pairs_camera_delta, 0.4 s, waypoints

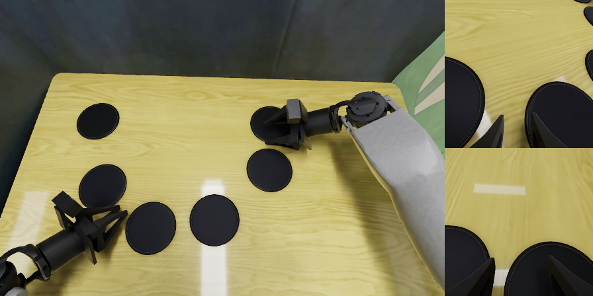R 118 -38 575, -83 16 53, 0 -96 30, 49. L -229 142 504, 57 -36 74, 82 37 -44, 26. Camera 547, 0 -40 -92

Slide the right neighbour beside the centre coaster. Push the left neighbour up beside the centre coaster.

R: position x=+9 y=-2 z=+12 rotation rx=-0.1 ry=+0.2 rz=+0.6 grip=+1 | L: position x=+0 y=+0 z=+0 grip=+1
